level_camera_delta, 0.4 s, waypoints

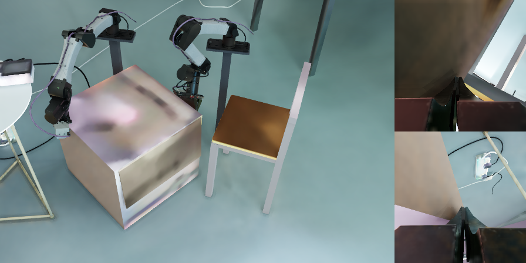R -584 1356 1325, -35 93 12, -87 -28 -40, 0. L 36 1387 1417, -12 73 -67, 72 53 45, 0. Camera 1802, 3 73 68, 100 -4 0

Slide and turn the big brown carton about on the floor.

R522507553516501496500 L509496509513501527500
